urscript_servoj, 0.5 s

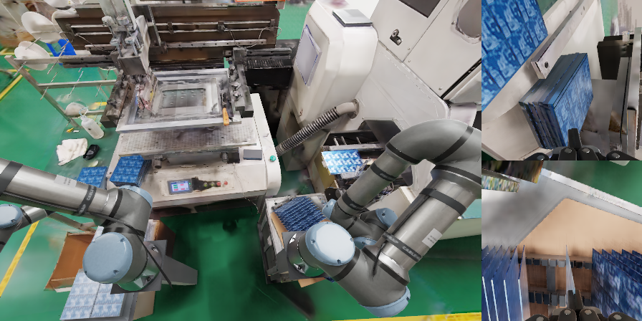R joints -138 -147 -148 22 104 15, 137 -557 -11, 14 20 -97, -88 -43 -22, 2. L joints -3 -128 -118 -71 41 55, 351 648 159, 74 -51 -44, 37 -25 90, 0. Camera -92 -32 998, 55 -6 -83, -7 -100 2
servoj([-2.4045, -2.5638, -2.5791, 0.3753, 1.8117, 0.2618]) # right
rq_move(250) # right
servoj([-0.0448, -2.2368, -2.0654, -1.2378, 0.7112, 0.9551]) # left
rq_move(255) # left

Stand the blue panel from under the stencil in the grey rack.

servoj([-2.4005, -2.5844, -2.5726, 0.3903, 1.8117, 0.2651]) # right
rq_move(255) # right
